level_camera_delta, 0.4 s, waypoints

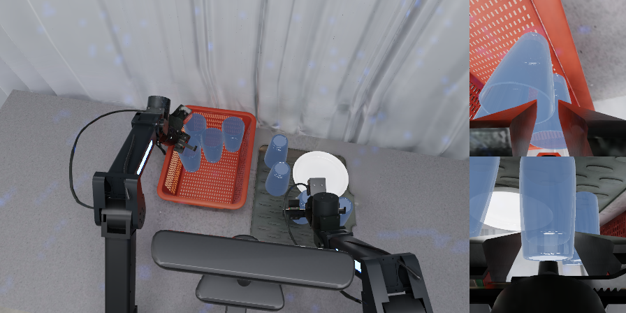R 237 933 384, -2 69 72, -100 -1 -3, 62. L -149 921 574, 26 90 35, -85 4 52, 23. Camera 1048, 2 87 50, 100 -2 0

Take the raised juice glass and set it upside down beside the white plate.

R499506499500501500459 L500510501501500500501
